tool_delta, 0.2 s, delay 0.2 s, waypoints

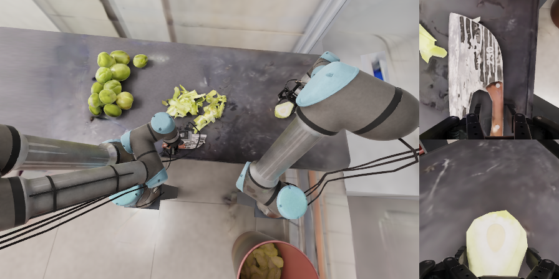R 425 876 450, -33 88 -34, -72 0 70, 87. L -155 879 242, 0 100 0, -2 0 -100, 40. Camera 896, 1 95 30, 100 -2 0

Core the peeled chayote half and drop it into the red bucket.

R500500500500500500500 L500500501500500499499
